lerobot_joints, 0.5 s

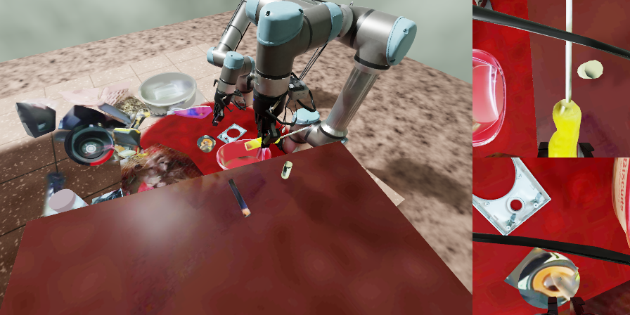R joints 115 -102 132 -139 -100 46, 352 10 174, 36 -2 -93, 36 93 12, 14. L joints 94 -99 83 -74 -90 24, 400 411 431, -1 -1 -100, 33 94 -1, 28. Camera 693 720 874, -34 -53 -78, -84 55 0
{"right_j1.pos": 114.7, "right_j2.pos": -102.2, "right_j3.pos": 132.3, "right_j4.pos": -138.8, "right_j5.pos": -99.8, "right_j6.pos": 45.9, "right_grip.pos": 16, "left_j1.pos": 93.9, "left_j2.pos": -98.6, "left_j3.pos": 82.9, "left_j4.pos": -73.7, "left_j5.pos": -90.3, "left_j6.pos": 23.6, "left_grip.pos": 32}

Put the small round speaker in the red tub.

{"right_j1.pos": 123.5, "right_j2.pos": -93.0, "right_j3.pos": 142.4, "right_j4.pos": -163.2, "right_j5.pos": -110.5, "right_j6.pos": 51.8, "right_grip.pos": 16, "left_j1.pos": 94.0, "left_j2.pos": -98.6, "left_j3.pos": 82.8, "left_j4.pos": -73.6, "left_j5.pos": -90.3, "left_j6.pos": 23.6, "left_grip.pos": 0}
